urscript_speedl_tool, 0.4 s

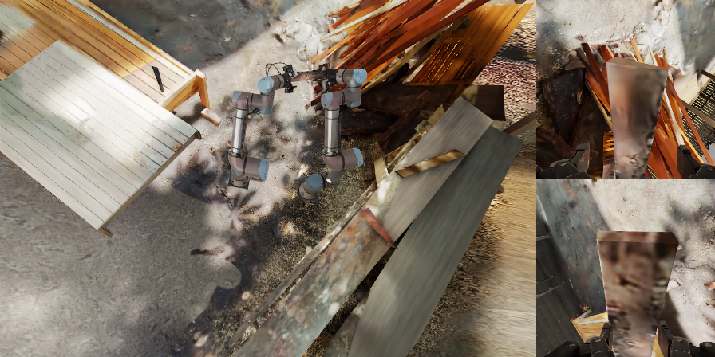R 382 1343 1179, -63 60 49, 9 68 -72, 49. L 260 1337 1151, 62 50 61, -14 -69 71, 87. Camera 1822, 7 93 36, 100 -8 0

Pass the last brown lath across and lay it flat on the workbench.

speedl(in_tool([0.000, 0.000, 0.000, 0.00, 0.00, 0.00]), a=5) # right
rq_move(229) # right
speedl(in_tool([0.000, -0.001, 0.000, 0.00, 0.00, 0.00]), a=5) # left
rq_move(1) # left
